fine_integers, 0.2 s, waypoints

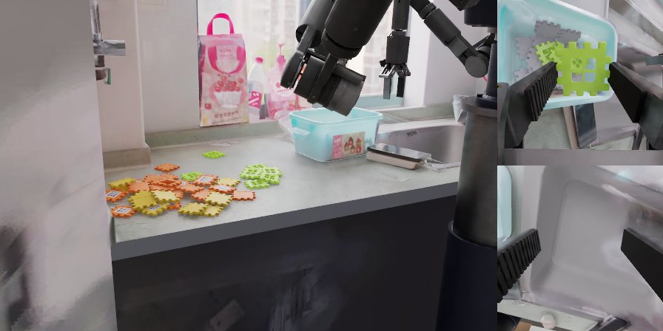R 466 -414 138, -1 4 -100, -4 -100 -4, 75. L 496 -123 207, 20 -57 -80, -24 -82 52, 53. Camera -306 1113 409, 65 -71 -29, -74 -67 0
46555,-41414,13760,-31028,586,174,7480,49554,-12295,20663,25206,-2274,3520,5341

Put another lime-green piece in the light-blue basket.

46550,-41411,13755,-31029,583,176,7480,49901,-15956,15696,25187,-3346,3725,3795
